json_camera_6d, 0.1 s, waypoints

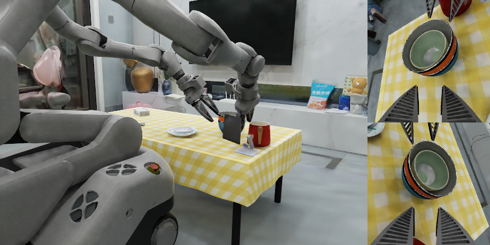R 258 1 1220, 13 61 78, 72 -60 34, 43. L 142 -32 1362, 65 74 19, -58 64 -51, 44. Camera 338, 0 -98 -22
{"right": {"position": [0.258, 0.001, 1.220], "rotation": [-0.681, -0.521, 0.515, 0.721, -0.601, 0.345], "gripper": 0.043}, "left": {"position": [0.142, -0.032, 1.362], "rotation": [0.496, -0.221, -0.840, -0.576, 0.640, -0.509], "gripper": 0.044}}

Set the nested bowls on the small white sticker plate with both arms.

{"right": {"position": [0.262, 0.007, 1.237], "rotation": [-0.682, -0.524, 0.511, 0.720, -0.604, 0.341], "gripper": 0.045}, "left": {"position": [0.156, -0.019, 1.361], "rotation": [0.492, -0.219, -0.842, -0.577, 0.642, -0.504], "gripper": 0.045}}
